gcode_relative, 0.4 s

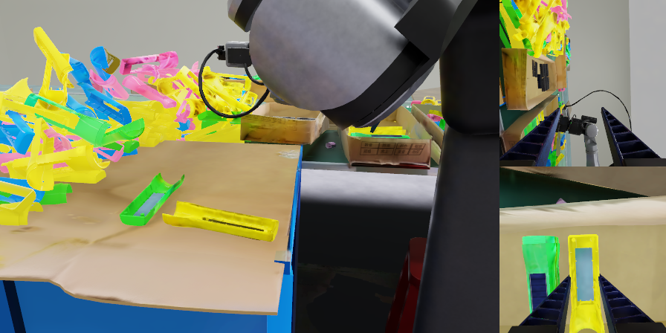R 196 -499 3, 29 9 -95, 30 -96 0, 42. L 326 -83 237, 50 -87 0, 0 0 100, 64. Camera 25 683 261, 42 -85 -32, -90 -44 0

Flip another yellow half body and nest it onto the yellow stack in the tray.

T1 G91 G1 X0.6 Y-0.1 Z0.3 A0.0 B-0.1 C0.0 S56.3
